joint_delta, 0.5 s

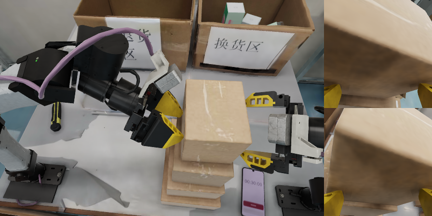R joints 84 64 83 -43 7 -29, 53 -153 396, 21 89 -40, 87 2 49, 81. L joints -76 103 119 -42 26 -21, 54 -22 398, -22 -89 -40, -86 -1 51, 81. Camera -115 -19 739, 51 7 -86, 9 -100 -3

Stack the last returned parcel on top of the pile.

R498513475536487494500 L504515472533499496501
